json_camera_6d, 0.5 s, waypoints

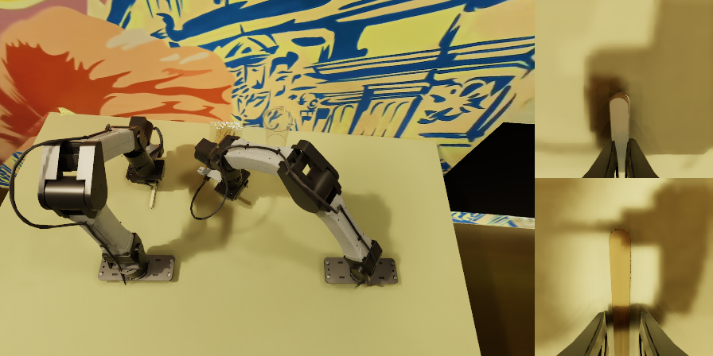R -102 51 1004, 0 48 88, 49 -76 42, 22. L -359 15 1007, -3 48 88, 100 2 2, 8. Camera 925, 2 -47 -88
{"right": {"position": [-0.102, 0.051, 1.004], "rotation": [-0.870, -0.434, 0.236, 0.494, -0.764, 0.416], "gripper": 0.022}, "left": {"position": [-0.359, 0.015, 1.007], "rotation": [0.013, -0.875, 0.484, 1.000, 0.023, 0.016], "gripper": 0.008}}

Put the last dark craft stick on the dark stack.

{"right": {"position": [-0.106, 0.045, 0.996], "rotation": [-0.868, -0.449, 0.211, 0.495, -0.763, 0.416], "gripper": 0.006}, "left": {"position": [-0.359, 0.018, 1.007], "rotation": [0.013, -0.875, 0.483, 1.000, 0.023, 0.016], "gripper": 0.022}}
